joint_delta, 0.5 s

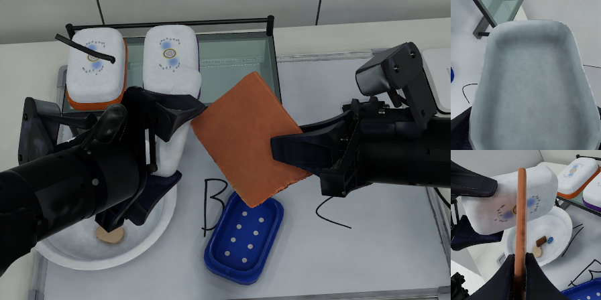R joints 22 71 -53 67 45 -54, 265 -60 305, 36 83 -42, 70 -54 -46, 5. L joints -40 69 -52 -13 17 -77, 279 48 297, 61 -62 -48, 37 -32 87, 77. Camera 2 7 729, 52 -2 -85, -5 -100 -1

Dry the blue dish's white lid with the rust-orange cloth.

R479546479515500465495 L501500500500500500489
